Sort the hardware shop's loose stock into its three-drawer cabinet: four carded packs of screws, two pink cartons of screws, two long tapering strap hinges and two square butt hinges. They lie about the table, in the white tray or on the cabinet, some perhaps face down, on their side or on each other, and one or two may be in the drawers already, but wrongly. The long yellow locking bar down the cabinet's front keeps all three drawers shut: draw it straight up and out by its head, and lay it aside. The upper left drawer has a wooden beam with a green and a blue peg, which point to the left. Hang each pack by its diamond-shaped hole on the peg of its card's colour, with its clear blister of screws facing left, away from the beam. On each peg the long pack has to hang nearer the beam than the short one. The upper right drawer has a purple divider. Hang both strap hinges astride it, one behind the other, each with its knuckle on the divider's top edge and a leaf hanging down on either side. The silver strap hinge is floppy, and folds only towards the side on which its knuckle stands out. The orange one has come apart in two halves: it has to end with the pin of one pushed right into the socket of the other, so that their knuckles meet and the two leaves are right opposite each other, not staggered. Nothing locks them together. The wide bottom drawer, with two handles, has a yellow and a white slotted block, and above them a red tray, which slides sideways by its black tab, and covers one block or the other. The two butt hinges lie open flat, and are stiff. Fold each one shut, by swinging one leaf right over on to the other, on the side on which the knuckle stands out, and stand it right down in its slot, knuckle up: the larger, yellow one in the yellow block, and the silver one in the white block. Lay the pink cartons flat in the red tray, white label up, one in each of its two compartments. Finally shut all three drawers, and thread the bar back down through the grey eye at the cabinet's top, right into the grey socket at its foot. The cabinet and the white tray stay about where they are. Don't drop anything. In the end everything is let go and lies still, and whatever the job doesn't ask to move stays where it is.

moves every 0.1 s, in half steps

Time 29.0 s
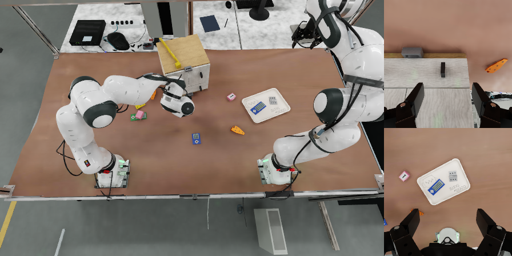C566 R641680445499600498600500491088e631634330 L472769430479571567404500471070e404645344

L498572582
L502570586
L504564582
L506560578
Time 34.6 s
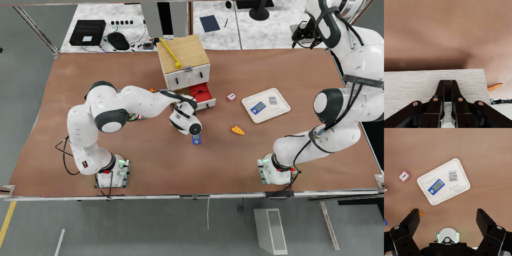C566 R641680445499600498600500491088e631634330 L483784407479571567404497473012e414651342

L518500434504496494490
L514500450504496494490
L510500458504496494490
L510500464504496494490
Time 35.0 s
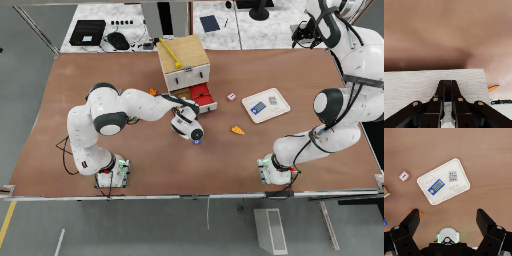C566 R641680445499600498600500491088e631634330 L485784400479571567404497473012e415651340

L506500472504494494490
L508500466504494494490
L510500460504494494490
L512500456504494494490
L514500450504494494490
L516500444504494494490
L516500438504494494490
L518500436504494494490
L518500436504494494490
L518500438504496494490
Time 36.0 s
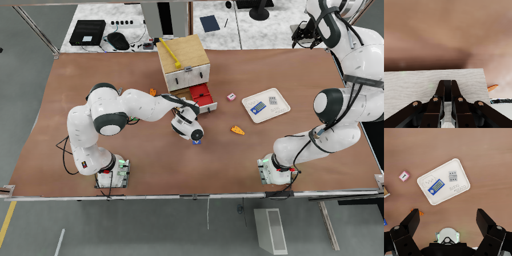C566 R641680445499600498600500491088e631634330 L484784400479571567404497473012e415651340

L520502438504496494490
L520502438504496494490
L520502438504496494490
L520502438504496494490
L520502438504496494490
L520502438504496494490
R502530498 L516500448502496494490
R504560496 L514500458502498496490
R508588492500498500500 L510500466
R508578488 L510500468
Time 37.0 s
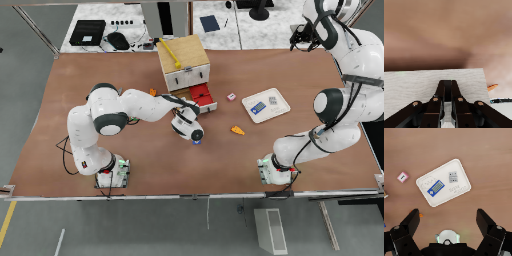C566 R641687446499600497600501491088e631634330 L484783400479571567404497473012e415651340

R510580482 L508500478
R510580478504496500500 L506498486500500498490
R512586474504494500500 L502498496
R510568472504494500500 L502498498
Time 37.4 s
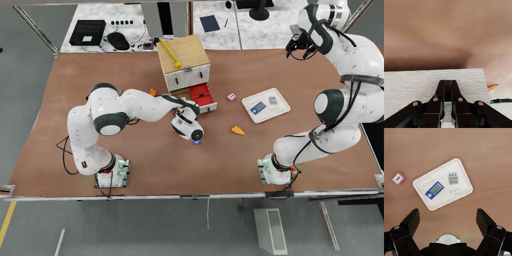C566 R642700446499600497600501491088e631634329 L484783400479571567404497473012e415651340

R510572472504494498500 L502498496500500500525
R512574474504494498500 L502498496500500500525
R514586474504492498500 L502498496500500500525
R514568474504492498500 L504498500500500498514
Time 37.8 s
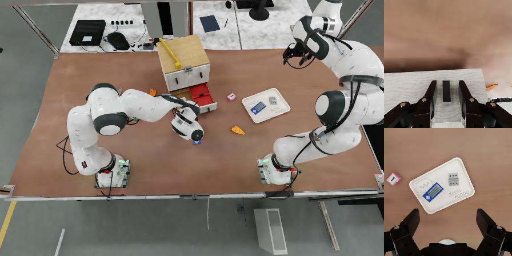C566 R642711445499600497600501492088e632634327 L484783399478571567404495474035e415651339

R514572474504492498500 L504498502
R514574474504494498500 L504498502
R516584474504492498500 L504500502
R514566474502494498500
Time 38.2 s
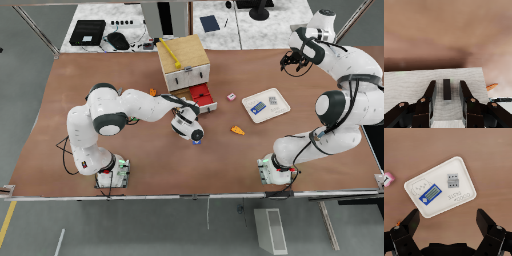C566 R643723444499600497600501493088e632634327 L484783400478571567404496474036e415651339

R514570474502492498500 L506490488
R514572478504492498500 L510480476
R516584480504492498500 L514468464
R514570482502494498500 L510470470
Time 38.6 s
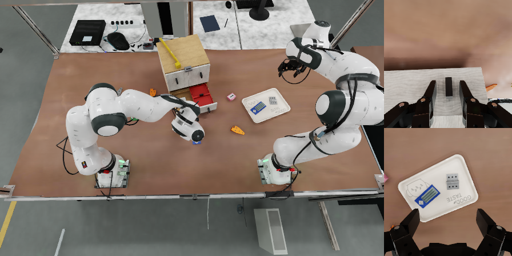C566 R644734442498600498600501495088e632634327 L486781397479572567404497473036e414650338

R514576484502494498500 L508466468
R514580488502492498500 L506466466
R516594490502492498500 L506464460
R514578490500492498500 L506470468
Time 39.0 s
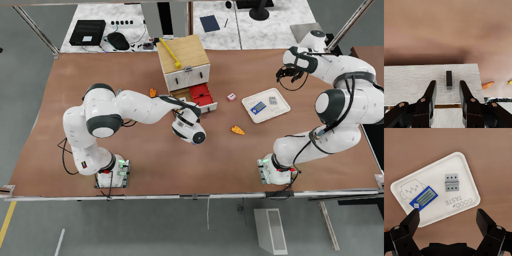C566 R645745440499600499600501496088e632634329 L487776392479572567404498473036e412648336

R514582490500494498500 L504480478
R514584492500494498500 L500490490
R514594490502492498500 L496498496
R514576490500492498500 L496500498
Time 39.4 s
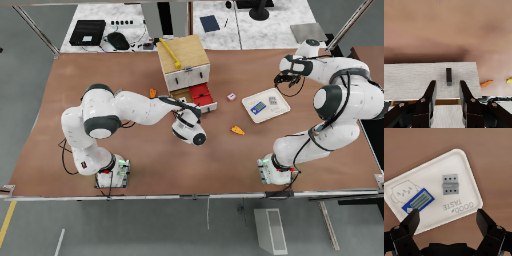C566 R646756439500600499600500497088e632635334 L488774390480571567404498473036e412647335

R512580490500492500500
R512582490500494500500
R512588492502494500500
R510576492
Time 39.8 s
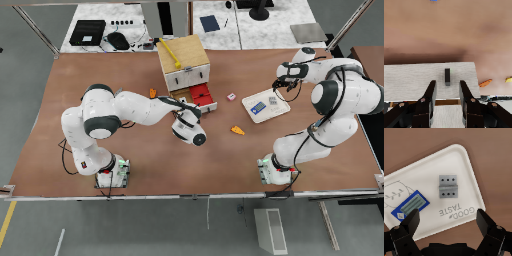C566 R648768438501600500600499499088e632636340 L487775390479571567404496473036e412647335

R506572492500494502500
R504560492500494502500
R504552494502494502500
R504546494
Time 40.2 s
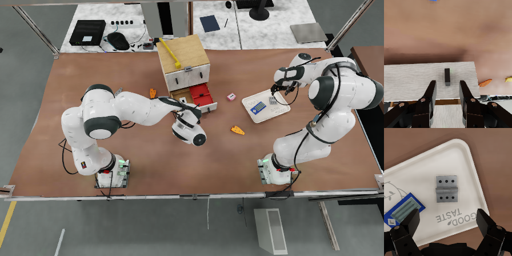C566 R649776437501600499600499500088e632637345 L487774390479571567404496473036e412647335

R504540494
R504534492
R502530494
R502528494
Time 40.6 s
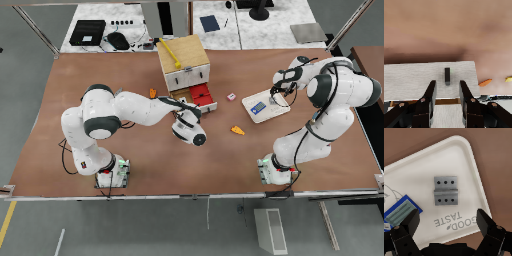C566 R649780437501600500600499500088e632638348 L487774390479571567404496473036e412647335

R502526494
R502526494
R502522494
R500516494
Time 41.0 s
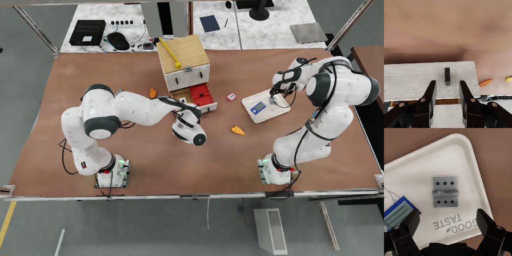C566 R650783437501600500600499500088e633639350 L487774390479571567404496473036e412647335

R500512494
R498508494
R498506494
R498506494
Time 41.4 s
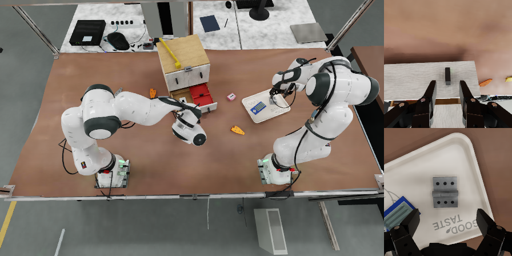C566 R649784437501600500600499500088e633639350 L487774390479571567404497473036e412647335

R500506494
R500504496
hold
hold
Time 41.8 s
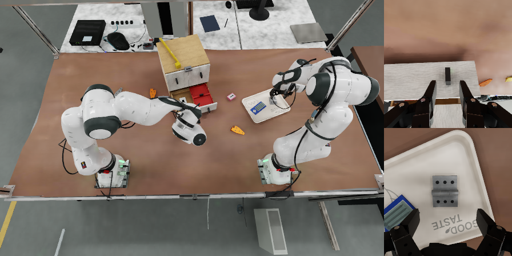C566 R650784436500600500600500501088e633639350 L487774390479571567404497473036e412647335

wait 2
R498506502
R498512502
R498514502
R498520502
